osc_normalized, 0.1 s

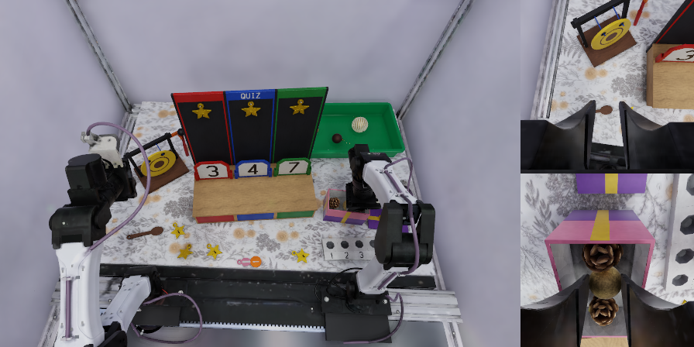R 289 -312 79, -3 -29 -96, -100 8 0, 36. L 226 338 304, 81 12 -58, 14 -99 -1, 28. Camera -148 -20 999, 51 1 -86, 4 -100 1

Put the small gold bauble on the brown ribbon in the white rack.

[-0.002, 0.000, 0.075, 0.000, 0.000, 0.000, 0.33, 0.000, 0.000, 0.000, 0.000, 0.000, 0.000, 0.33]
